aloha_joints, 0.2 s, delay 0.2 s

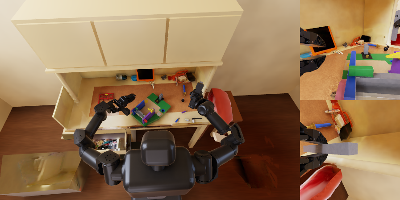R joints 134 -123 -139 -104 -97 23 -69, 619 -390 170, 77 -40 -50, -46 -89 -1, 22. L joints -56 49 -60 -75 -27 -26 -11, 635 147 115, 64 -69 -34, -24 25 -94, 21. Camera -165 36 1249, 55 -2 -83, -5 -100 -1
[-0.969, 0.861, -1.047, -1.309, -0.478, -0.456, -0.200, 0.22, 2.338, -2.152, -2.419, -1.807, -1.693, 0.399, -1.200, 0.23]

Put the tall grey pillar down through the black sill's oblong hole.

[-0.969, 0.861, -1.047, -1.309, -0.478, -0.456, -0.200, 0.24, 2.319, -2.165, -2.419, -1.824, -1.704, 0.420, -1.192, 0.00]
